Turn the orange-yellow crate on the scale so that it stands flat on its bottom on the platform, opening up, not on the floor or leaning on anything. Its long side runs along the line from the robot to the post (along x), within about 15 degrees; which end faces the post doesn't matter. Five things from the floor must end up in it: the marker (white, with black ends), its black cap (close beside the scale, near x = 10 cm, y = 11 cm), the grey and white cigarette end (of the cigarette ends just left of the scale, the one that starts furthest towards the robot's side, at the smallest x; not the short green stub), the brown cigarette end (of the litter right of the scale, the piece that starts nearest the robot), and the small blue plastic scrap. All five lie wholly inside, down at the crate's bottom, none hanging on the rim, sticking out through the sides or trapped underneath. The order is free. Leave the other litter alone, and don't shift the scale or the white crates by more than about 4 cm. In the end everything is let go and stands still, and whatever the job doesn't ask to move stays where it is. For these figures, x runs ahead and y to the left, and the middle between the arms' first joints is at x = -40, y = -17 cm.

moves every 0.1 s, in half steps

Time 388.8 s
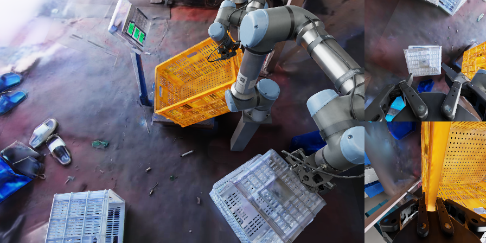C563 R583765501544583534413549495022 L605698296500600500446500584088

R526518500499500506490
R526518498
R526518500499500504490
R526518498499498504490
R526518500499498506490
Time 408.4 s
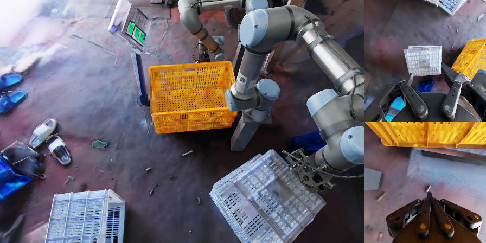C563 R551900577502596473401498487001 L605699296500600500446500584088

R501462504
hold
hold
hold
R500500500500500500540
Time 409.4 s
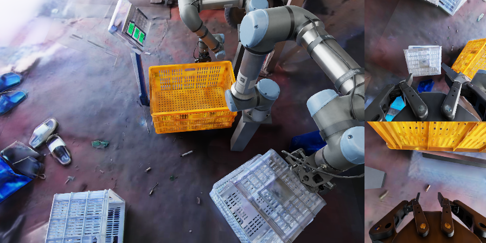C563 R551897577502596473401498486058 L605699296500600500446500584088

R500500500500500500516
hold
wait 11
R500504500500498500500
R500512500500490498500
R502526498501478496500
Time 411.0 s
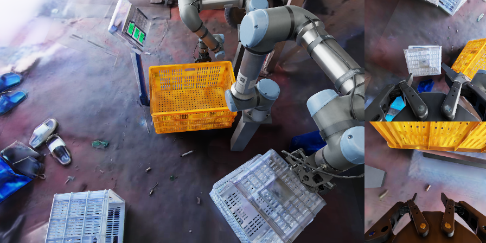C563 R551899577504596473402499482069 L605699296500600500446500584088

R500538498501466496500
R497548496499456494500
R499554496497448492500
R499556494497442490500
R499554494495438491500
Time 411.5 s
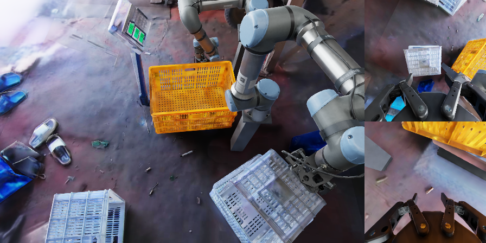C563 R551910576519595477415504447069 L605699296500600500446500584088

R499552494492438489500
R499548494488438489500
R497542494486442490500
R497536494486446490500
R497528494486452490500
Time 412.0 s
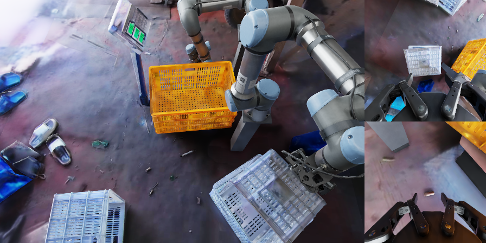C563 R550920575537591481448503415069 L605699296500600500446500584088

R499522496488460489500
R498514498491470493500
R500510498495482495500
R500504498498492498500
hold
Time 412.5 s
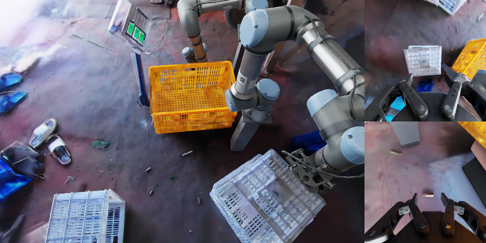C563 R550923574544588483464500407069 L605699296500600500446500584088

hold
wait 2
R506520499
R516560496
R520576495
R514550496
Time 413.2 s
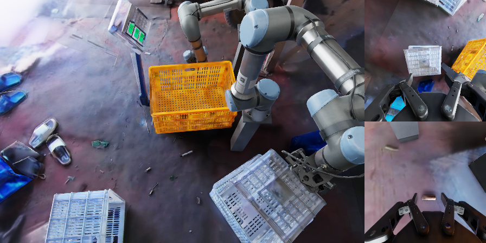C563 R553932574544588483464500407069 L605699296500600500446500584088

R504514499
hold
hold
hold
R498500500500502500464
R498500500500502500464
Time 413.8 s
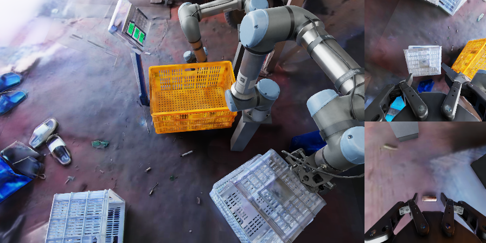C563 R553932574544588483464500407059 L605699296500600500446500584088

R498500500500502500466
R498500500500500500482
R498500500500500500492
R498500500500500500492
R500500500500500500492
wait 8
R496480501500498502490
R492462503
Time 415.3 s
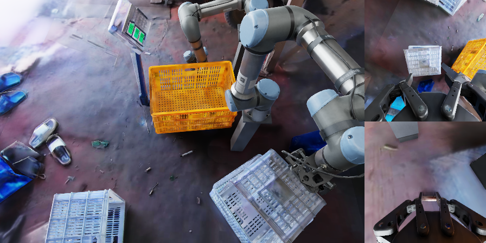C563 R553931574544588483464500407040 L605699296500600500446500584088

R483422506501494506490
R477398507499494506490
R475376509499492508490
R473374510501492508490
R473374512501492508490
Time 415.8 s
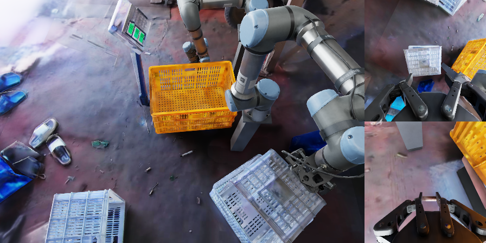C563 R548907576540591486469499405040 L605699296500600500446500584088

R473374510501492508490
R473374510501492508490
R475372509501492508490
R473372506501492508490
R474374502501492508490
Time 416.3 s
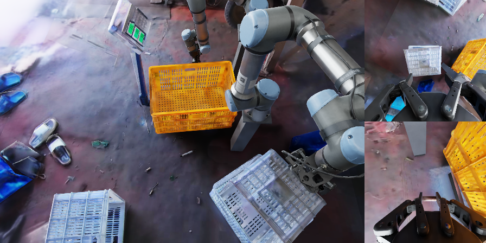C563 R542878578535593489475498403040 L605699296500600500446500584088

R475374495501492508490
R476374487501492508490
R476376475499490510490
R475378467502486514490
R478382457502482518490
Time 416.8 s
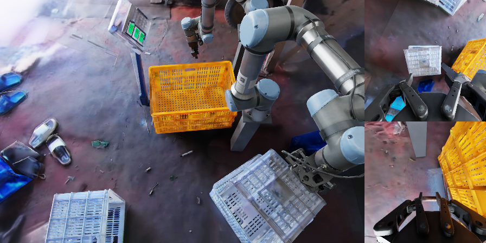C563 R536849573528596492483497401040 L605699296500600500446500584088

R479382448503480520490
R481388438501480520490
R481390432501480520490
R482394428503480520490
R482396426503480520490
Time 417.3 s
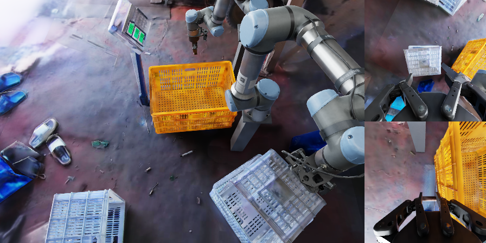C563 R532824559513599497500497400040 L605699296500600500446500584088

R483398424503478520490
R484400426503478520490
R488422441502484516490
R490442457502490512490
R495474480501496506490
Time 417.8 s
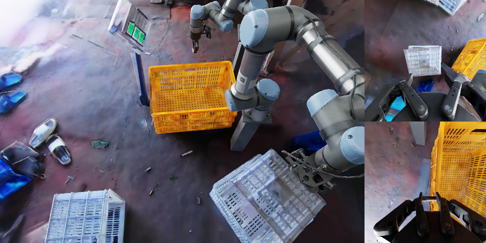C563 R529806545501600500513500401040 L605699296500600500446500584088

R499488490
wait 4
R495504495
R483514476
R461528449
R442546419
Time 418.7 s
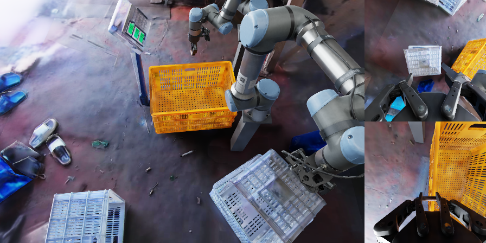C563 R525809539500600500513500401040 L605699296500600500446500584088

R431566394
R428588373
R430610358
R439632349
R451654345
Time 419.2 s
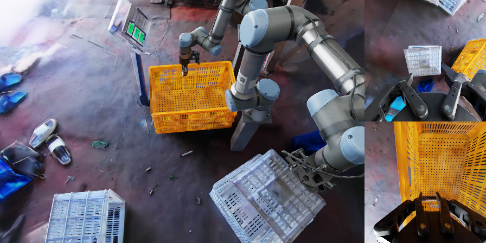C563 R509832509500600500513500401040 L605699296500600500446500584088

R467672347
R484684355
R502688368
R517686387
R528678407
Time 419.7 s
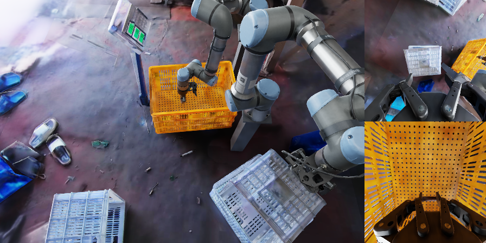C563 R507869481500600500513500401040 L605699296500600500446500584088

R534660427
R533634445
R529602464
R519564479
R509528491
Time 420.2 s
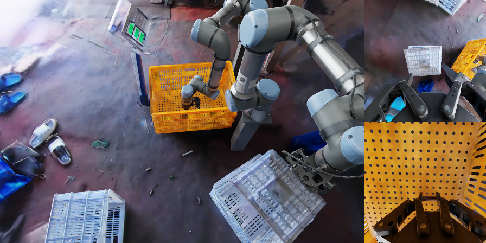C563 R514898469500600500513500401040 L605699296500600500446500584088

R501506496
hold
hold
hold
R500498500500500500523
R500494500500500500523
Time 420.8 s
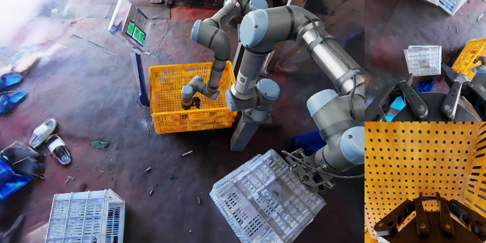C563 R514898469500600500513500401046 L605699296500600500446500584088

R500476500500504498524
R500458500500506498513
R500420498497514496505
R498394500495520497500
R496372501495524495508
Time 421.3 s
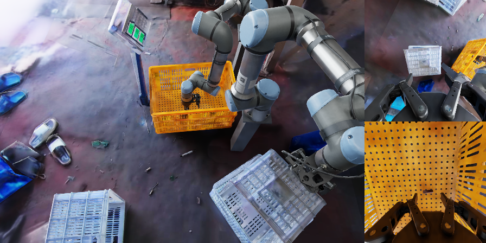C563 R515883469502600498504498400068 L605699296500600500446500584088

R495370505495524495500
R492372513495524495507
R489372520495524495500
R484378532495526495506
R479382539495528495500
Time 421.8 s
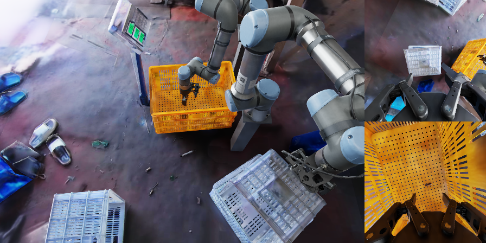C563 R513855473506600494484495401077 L605699296500600500446500584088

R475394554493534493500
R470400559493536491500
R467410569493540491500
R464414574493542491500
R461424582493542491500
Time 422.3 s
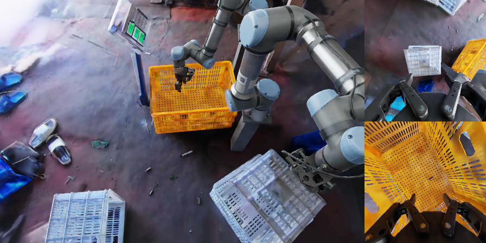C563 R506834487510599486456492411078 L605699296500600500446500584088

R459428584493542491500
R457432587493542491500
R457432587493542491500
R458432589490542489500
R460432588491542491500
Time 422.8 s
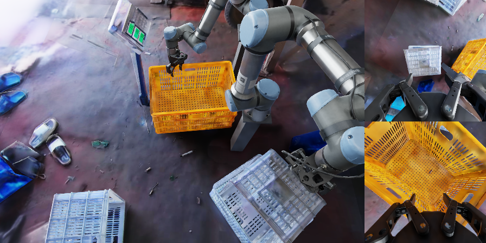C563 R496819507511597477429492431078 L605699296500600500446500584088

R460432588493542491500
R457432587493542491500
R457432587492542489500
R455430587491542491500
R455432587493542491500
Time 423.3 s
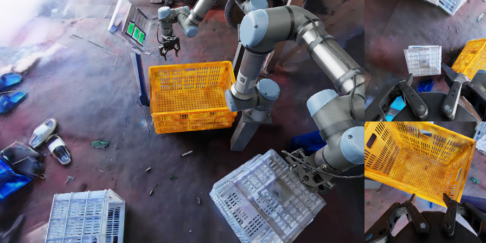C563 R487804526510594467409495458078 L605699296500600500446500584088

R455432587493542491500
R455432587493542491500
R457432587493540491500
R467446567493532495500
R475460550495524495500
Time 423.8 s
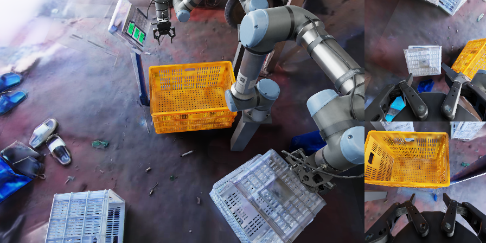C563 R479790544505592460401500487078 L605699296500600500446500584088

R489480524498512498500
R493490511
hold
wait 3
R494504501
R476522499
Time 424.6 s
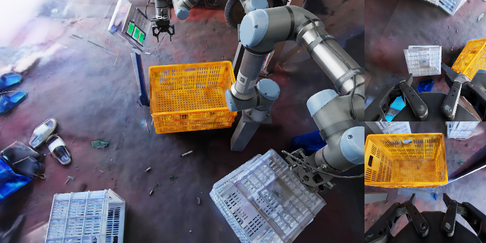C563 R477789546504591459400500490078 L605699296500600500446500584088

R451548499500502500500
R425578500500504500500
R409606502500506500500
R398636504500506500500
R396664506500508500500
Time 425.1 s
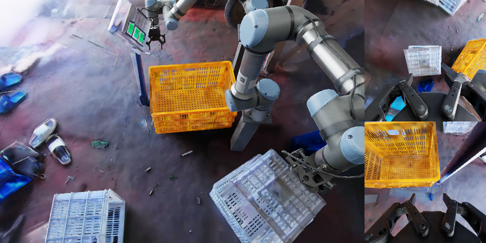C563 R459810546502591459400500494078 L605699296500600500446500584088

R399690512500508500500
R409710516500510500500
R424728521500510500500
R445738524500510498500
R466744529500508498500
